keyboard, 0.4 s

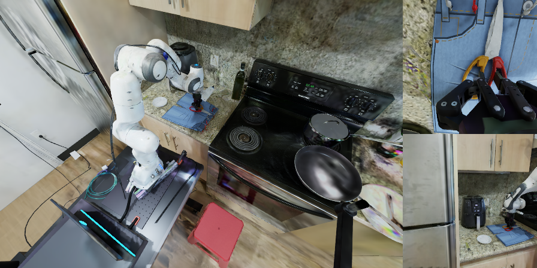R -35 850 905, 0 100 0, -49 0 -87, 26. Camera 881, -1 80 61, 100 1 0

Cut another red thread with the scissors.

> a21 r2 w14 x25
